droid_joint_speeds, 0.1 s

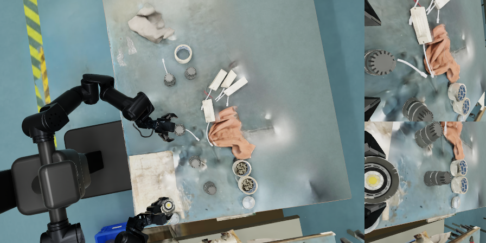R joints 17 -47 -5 -136 -81 54 -47, 392 -274 121, 70 4 -71, 6 -100 0, 73. L joints -24 31 -28 -112 71 64 40, 507 111 111, 66 -25 -71, -35 -94 0, 107. Camera 536 85 1464, 1 4 -100, 98 -20 0

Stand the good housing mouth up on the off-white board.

[0.06, 0.03, 0.11, 0.06, 0.27, -0.11, 0.16, 0.55, -0.03, -0.11, -0.06, 0.16, -0.18, -0.08, -0.05, 0.06]
